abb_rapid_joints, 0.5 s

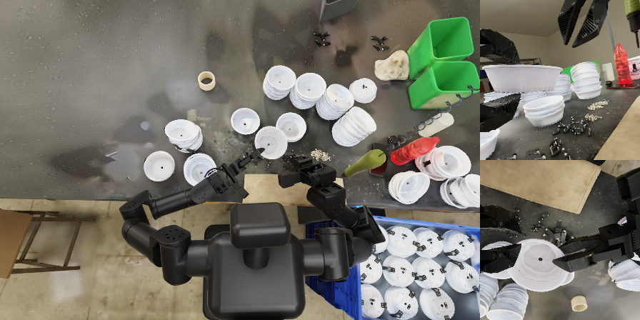R joints -7 -43 16 -156 54 40 97, 367 -159 219, 49 30 -82, 81 18 55, 15. L joints -35 50 -74 -123 -60 18 -2, 432 -66 171, 60 -80 -9, 12 21 -97, 45. Camera 58 48 1215, 30 -1 -95, -2 -100 1
T_ROB_R: MoveAbsJ [-7.5,-42.8,16.2,-156.0,54.4,40.5,96.9], vmax, fine, tool0;
T_ROB_R: g_MoveTo 14.9;
T_ROB_L: MoveAbsJ [-34.9,50.2,-74.5,-122.5,-59.7,17.6,-1.8], vmax, fine, tool0;
T_ROB_L: g_MoveTo 44.5;

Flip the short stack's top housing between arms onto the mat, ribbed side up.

T_ROB_R: MoveAbsJ [-6.7,-43.6,14.4,-157.0,53.7,40.4,97.1], vmax, fine, tool0;
T_ROB_R: g_MoveTo 15.6;
T_ROB_L: MoveAbsJ [-33.5,50.0,-72.4,-123.1,-48.7,16.9,0.5], vmax, fine, tool0;
T_ROB_L: g_MoveTo 0.0;
